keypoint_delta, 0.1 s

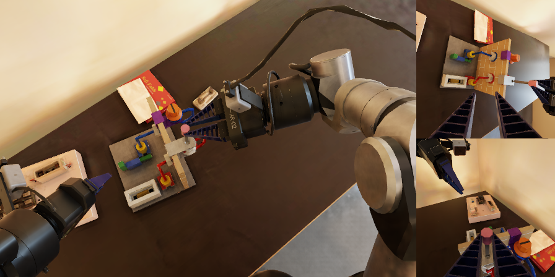R -40 559 229, -96 24 -16, -17 1 99, 17. L -198 559 123, 25 70 67, 62 -65 45, 34. Camera 810, 0 94 35, 100 0 0

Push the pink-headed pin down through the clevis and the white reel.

R502504501497500516502500483 L500500500503497502497503498
